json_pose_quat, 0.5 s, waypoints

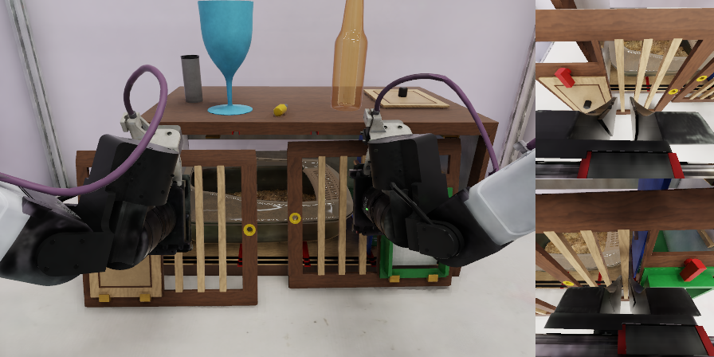R 387 -141 138, 97 2 -24, 2 -100 2, 11. L 318 157 143, 96 2 -29, 2 -100 0, 27. Camera -145 6 425, 92 2 -40, 2 -100 0
{"right": {"position": [0.387, -0.141, 0.138], "rotation": [0.002, 0.787, 0.015, 0.616], "gripper": 0.011}, "left": {"position": [0.318, 0.157, 0.143], "rotation": [0.006, -0.804, -0.008, -0.594], "gripper": 0.027}}

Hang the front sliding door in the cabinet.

{"right": {"position": [0.389, -0.141, 0.144], "rotation": [0.000, 0.781, 0.007, 0.624], "gripper": 0.000}}
